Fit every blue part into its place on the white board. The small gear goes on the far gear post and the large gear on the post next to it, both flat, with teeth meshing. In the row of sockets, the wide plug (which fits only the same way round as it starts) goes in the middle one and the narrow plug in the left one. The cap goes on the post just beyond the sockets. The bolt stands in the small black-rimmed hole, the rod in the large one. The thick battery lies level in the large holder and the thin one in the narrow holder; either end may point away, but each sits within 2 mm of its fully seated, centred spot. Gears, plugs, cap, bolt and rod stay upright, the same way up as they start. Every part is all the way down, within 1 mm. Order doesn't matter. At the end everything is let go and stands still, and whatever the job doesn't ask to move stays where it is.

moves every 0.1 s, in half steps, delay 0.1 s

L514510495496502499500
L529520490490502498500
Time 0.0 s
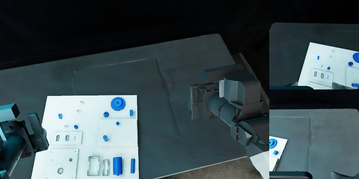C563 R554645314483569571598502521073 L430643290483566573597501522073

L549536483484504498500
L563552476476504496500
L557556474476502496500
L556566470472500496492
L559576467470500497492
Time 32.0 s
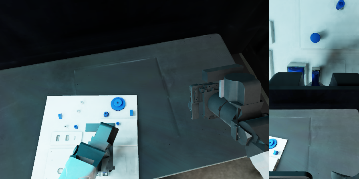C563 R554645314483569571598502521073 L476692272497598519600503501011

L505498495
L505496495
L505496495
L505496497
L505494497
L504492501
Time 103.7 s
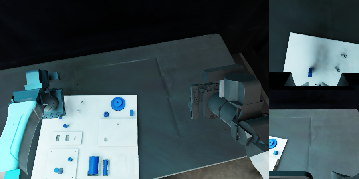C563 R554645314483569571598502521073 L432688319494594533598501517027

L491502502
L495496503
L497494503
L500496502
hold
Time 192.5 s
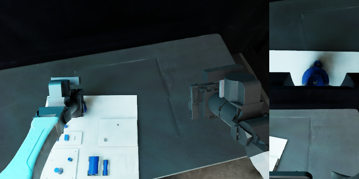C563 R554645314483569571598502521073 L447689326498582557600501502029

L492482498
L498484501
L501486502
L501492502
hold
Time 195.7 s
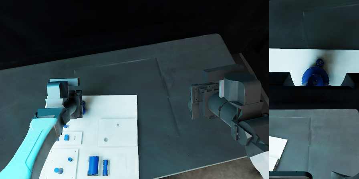C563 R554645314483569571598502521073 L446691325498583556600501502029

L500516498
L500506498
hold
hold
L500502498498500500515
L500502498498500500515
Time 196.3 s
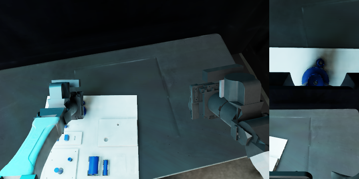C563 R554645314483569571598502521073 L446694325498584555600501502029

L500502498498500500514
hold
hold
hold
hold
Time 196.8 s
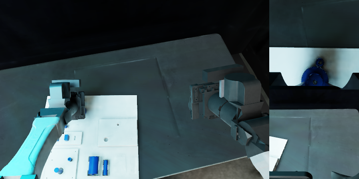C563 R554645314483569571598502521073 L446694325498584554600501502043

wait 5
L500484502504500501500
L499466506508500500500
L500434508512500501500
L500402510518500500500
L502364500518500500500
L505328497520500501500
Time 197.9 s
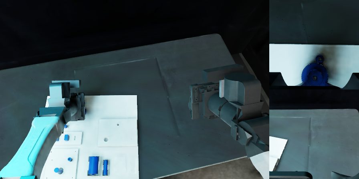C563 R554645314483569571598502521073 L446693322498586551600501502043

L504344511524500502500
L505370497524500502500
L511402463512500501500
L514418442506500499500
L518422434506500499500
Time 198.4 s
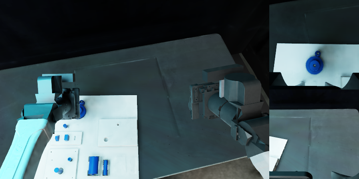C563 R554645314483569571598502521073 L446674317498586552600501502043

L520432425504500501500
L519446420500500500500
L517450418500500500500
L515452417500498500500
L517452418502498500500
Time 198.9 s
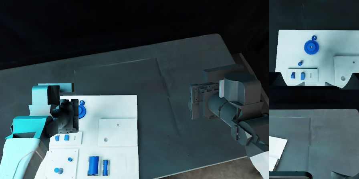C563 R554645314483569571598502521073 L450666302499589546600501501043

L519452420502498500505
L517454418502498500505
L515458419500498500500
L515460419500498500500
L514464425502498500500
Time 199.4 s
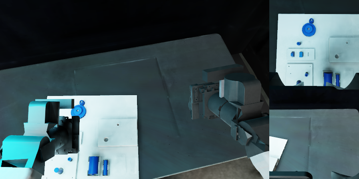C563 R554645314483569571598502521073 L453660284499592539600501500047

L514468433502498500500
L511472443
L506478465506498499500
L505482470506498499500
L503484470
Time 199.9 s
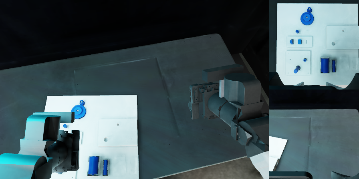C563 R554645314483569571598502521073 L455656273499593536600501500047

L505484468504500501500
L505482470
L504484474506498499500
L504482476508498500500
L504482476506498499500
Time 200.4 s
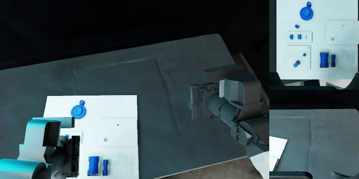C563 R554645314483569571598502521073 L456655269499594533600501500047

L504484474506500499500
L504486482508500500500
L503488488510500500500
L502490490508498500500
L500492490508498500500
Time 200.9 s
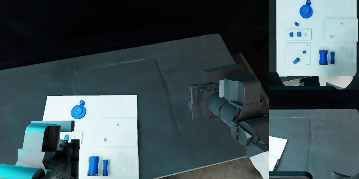C563 R554645314483569571598502521073 L456654267499594533600501500047

L500492492508498500500
L500492492508500502500
L501492496506500501500
L500496498
hold
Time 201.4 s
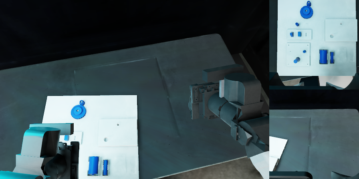C563 R554645314483569571598502521073 L456653265499594535600501501047

hold
hold
hold
hold
hold
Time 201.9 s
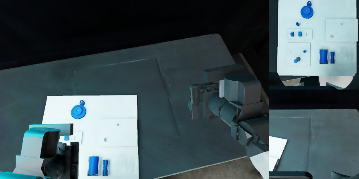C563 R554645314483569571598502521073 L456653265498594535600502501047

hold
hold
hold
hold
hold
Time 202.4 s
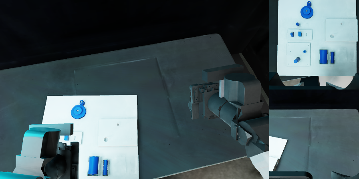C563 R554645314483569571598502521073 L456653265498594535600502501047

hold
hold
hold
hold
hold
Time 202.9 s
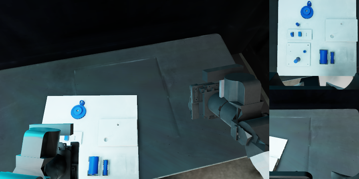C563 R554645314483569571598502521073 L456653265498594535600502501047

done
